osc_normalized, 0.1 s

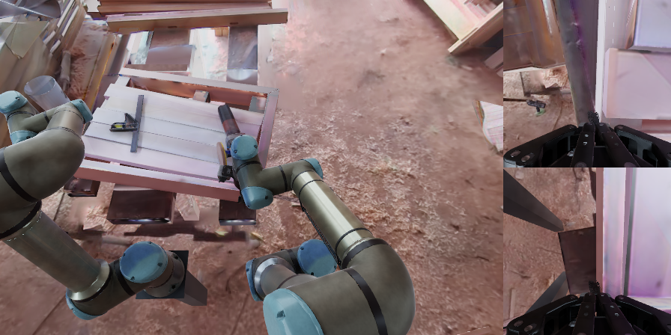R 252 -41 97, -1 0 -100, 98 -19 -1, 0. L 430 663 91, 0 0 -100, -19 -98 0, 0. Camera -174 -48 1048, 50 -2 -87, -1 -100 1

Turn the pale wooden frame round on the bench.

[0.012, -0.019, 0.003, 0.002, -0.004, 0.012, 1.00, -0.013, -0.015, 0.000, 0.004, 0.003, 0.008, 1.00]
